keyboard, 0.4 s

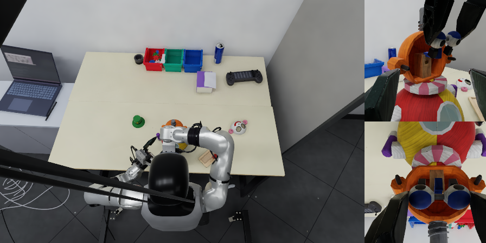R -57 838 383, 5 91 41, -100 2 9, 53. L -114 875 353, 67 -30 68, 71 0 -71, 65. Camera 1058, -2 88 47, 100 2 0

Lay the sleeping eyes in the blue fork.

R> f2 w5 x41 L> x1
